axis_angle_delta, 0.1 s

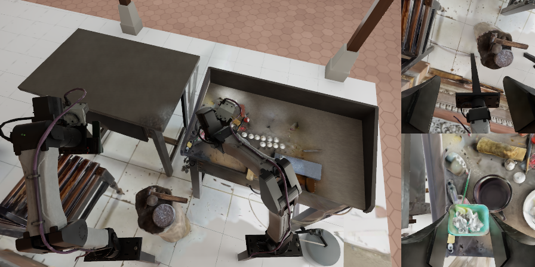R 471 -91 161, 83 -17 -54, -37 -89 -28, 52. L 276 347 317, 48 -2 -88, -1 -100 1, 87. Camera -83 -22 987, 52 -1 -85, -2 -100 0

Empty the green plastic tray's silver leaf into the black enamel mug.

right position: 0.8 -0.1 -2.8; rotation: 0.35 0.91 -0.20 7.3; gripper: 1.1
left position: 0.0 0.0 0.0; gripper: 8.7
